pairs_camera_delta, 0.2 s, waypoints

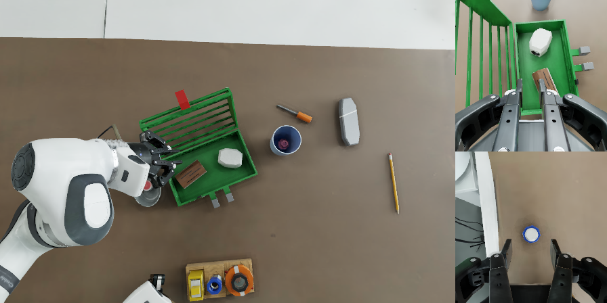R -199 366 762, -36 11 93, 11 -98 15, 51. L -130 15 728, 50 -2 87, 29 94 -15, 24. Camera 875, 2 -15 -99

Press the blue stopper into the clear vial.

R: position x=+0 y=+2 z=+3 rotation rx=-0.1 ry=+0.0 rz=+0.0 grip=-1 | L: position x=+0 y=+0 z=+0 rotation rx=+0.0 ry=+0.0 rz=+0.0 grip=+1
